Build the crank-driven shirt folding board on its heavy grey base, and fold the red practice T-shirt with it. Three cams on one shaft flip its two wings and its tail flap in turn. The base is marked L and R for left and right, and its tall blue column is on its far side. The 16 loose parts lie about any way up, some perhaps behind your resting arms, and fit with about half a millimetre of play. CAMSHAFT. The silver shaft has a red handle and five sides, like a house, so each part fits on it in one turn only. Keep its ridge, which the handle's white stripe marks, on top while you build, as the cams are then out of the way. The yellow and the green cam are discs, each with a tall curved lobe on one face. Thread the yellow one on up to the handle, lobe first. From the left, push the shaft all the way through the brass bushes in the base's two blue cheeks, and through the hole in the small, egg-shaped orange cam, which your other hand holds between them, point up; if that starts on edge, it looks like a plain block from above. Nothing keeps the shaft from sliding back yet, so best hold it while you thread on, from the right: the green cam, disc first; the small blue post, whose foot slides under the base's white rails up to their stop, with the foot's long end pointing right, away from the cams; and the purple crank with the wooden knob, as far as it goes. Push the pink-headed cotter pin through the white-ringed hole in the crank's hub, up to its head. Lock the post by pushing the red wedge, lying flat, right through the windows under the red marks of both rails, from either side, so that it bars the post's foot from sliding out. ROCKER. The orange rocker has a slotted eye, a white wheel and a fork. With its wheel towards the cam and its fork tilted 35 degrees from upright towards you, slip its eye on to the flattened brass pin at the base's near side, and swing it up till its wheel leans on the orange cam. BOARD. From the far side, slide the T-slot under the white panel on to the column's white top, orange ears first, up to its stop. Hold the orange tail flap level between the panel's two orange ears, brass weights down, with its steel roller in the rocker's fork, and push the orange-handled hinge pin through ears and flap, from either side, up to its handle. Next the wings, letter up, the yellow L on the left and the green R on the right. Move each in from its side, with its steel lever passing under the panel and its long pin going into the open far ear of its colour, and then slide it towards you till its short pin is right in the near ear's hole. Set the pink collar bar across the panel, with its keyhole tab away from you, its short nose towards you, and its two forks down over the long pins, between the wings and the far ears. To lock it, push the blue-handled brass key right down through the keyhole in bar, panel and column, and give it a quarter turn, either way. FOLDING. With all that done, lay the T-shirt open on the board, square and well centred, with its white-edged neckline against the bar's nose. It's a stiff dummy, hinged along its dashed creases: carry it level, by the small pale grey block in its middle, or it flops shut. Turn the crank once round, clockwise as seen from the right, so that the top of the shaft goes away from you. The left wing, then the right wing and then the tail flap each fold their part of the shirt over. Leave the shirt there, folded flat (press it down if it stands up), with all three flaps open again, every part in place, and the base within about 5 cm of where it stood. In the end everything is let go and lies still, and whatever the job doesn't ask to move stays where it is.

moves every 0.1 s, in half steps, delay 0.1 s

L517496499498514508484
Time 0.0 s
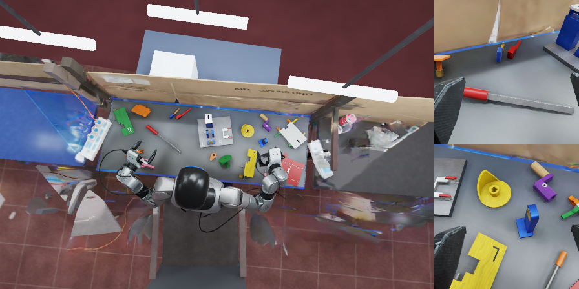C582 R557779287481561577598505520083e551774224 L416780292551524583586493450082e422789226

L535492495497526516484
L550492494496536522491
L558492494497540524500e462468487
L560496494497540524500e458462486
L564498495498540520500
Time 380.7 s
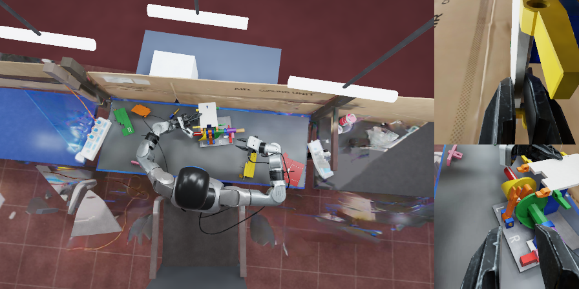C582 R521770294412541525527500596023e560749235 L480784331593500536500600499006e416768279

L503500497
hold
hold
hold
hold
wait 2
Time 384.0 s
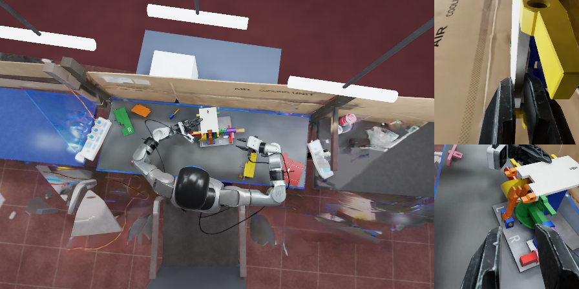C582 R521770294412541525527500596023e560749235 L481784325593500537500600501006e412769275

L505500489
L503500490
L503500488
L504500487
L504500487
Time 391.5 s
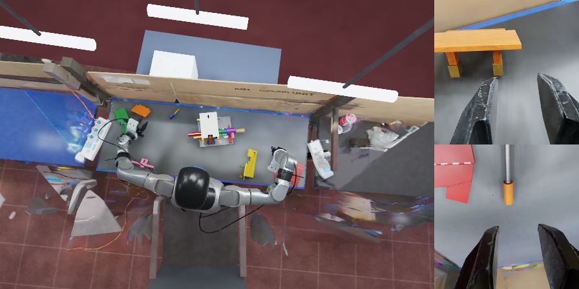C582 R575801288510595530408497539029e560748238 L401807329540549577589500454029e400756261

R507514490493496496500 L471506498494492505500
R507514490493496496500 L471506498493492504500
R507514490493498496500 L473504499494494505500
R504510493 L474502497494494505500
R504506495e499490502 L474502495496494505500
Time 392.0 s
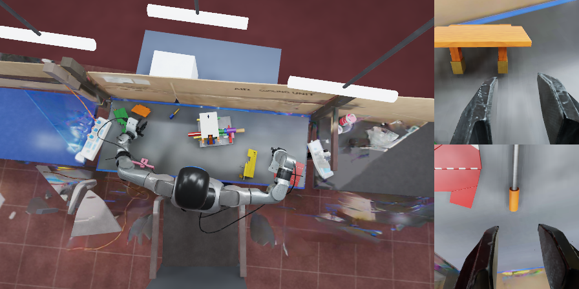C582 R576803287510596528407499537029e560748238 L400809330539551577590498456029e400757261

R503504497e500490500 L474498495498494506500
L474498495498496506500
R498504499 L476498495498496506500
L476498495498496506500
L476498495498496506500
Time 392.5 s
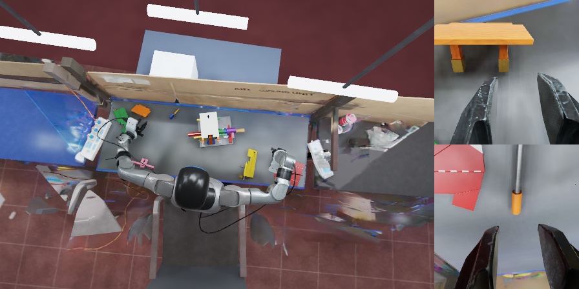C582 R576803286511596527407500537029e560747238 L400809330539551577590497456029e400757262

L476498495498496506500
L476498495498496506500
L476498495498494506500
L476500495498494506500
L482500497498496506500
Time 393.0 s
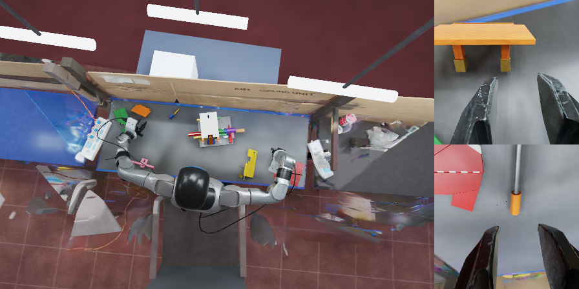C582 R576804286511596526407500537029e560747238 L399808330539551577590498456029e400757261

L483500495498496506500
L483500495498498506500
L485500496
L483502495
L485502496
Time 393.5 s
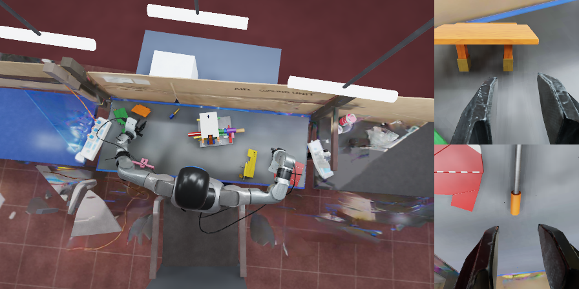C582 R576804286511596526407500537029e560747238 L399808330538551577590498457029e400757261

L487502496
L487502494
L487502494
L487500494
L487502494
L487502494
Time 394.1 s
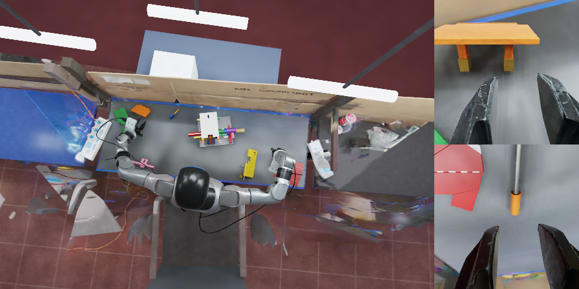C582 R576804286511596526407500537029e560747238 L399808330538551577590498457029e400757261

L485502496
L487502496
L479504494496496505500
L475506493494494507500
L476506495494494507500
L482506497496496507500
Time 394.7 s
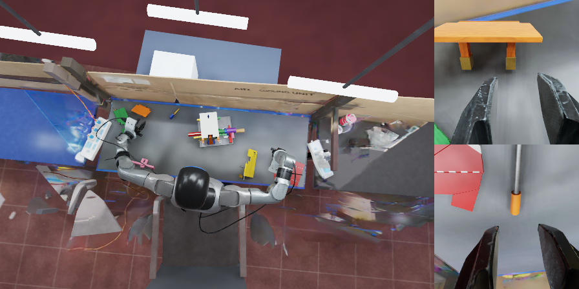C582 R576804286511596526407500537029e560747238 L398809330537552577591498458029e400757262

L484504499498496506500
L485506500498498506500
L487504501498498506500
L487504501498498506500
L488506499496498505500
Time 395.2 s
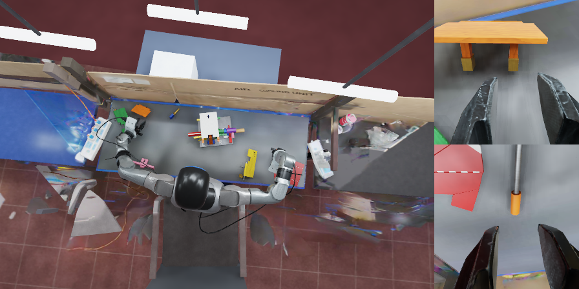C582 R576804286511596526407500537029e560748238 L398809331537552577591499458029e401758262

L489506501496498505500
R503518505 L489508503496498505500
R504532509 L491508502498498506500
R505538510 L490508499
R509534507 L487506501
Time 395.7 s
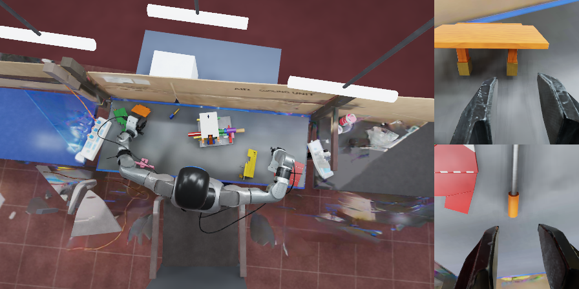C582 R576807288510596527407499537029e560750239 L399810332536552578591499458029e401759263

R507530504 L491506502
R505526504 L489504501
R504518501 L487504496
R503516503 L487504496
R503514503 L488504499
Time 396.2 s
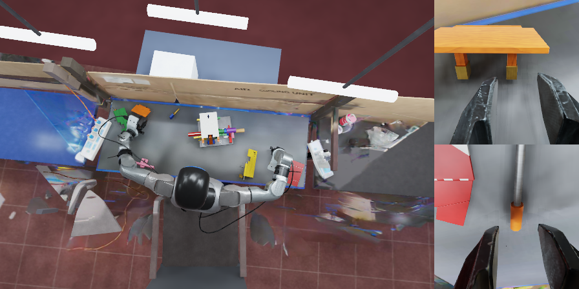C582 R577812289511596527407500537029e560752241 L400810333537551578591499458029e402759264

R501516502e498498506 L490506499
R502512501 L488506499
R500514500 L488504499499498504500
R498514501 L488504499
R498510501499498502471 L488502499
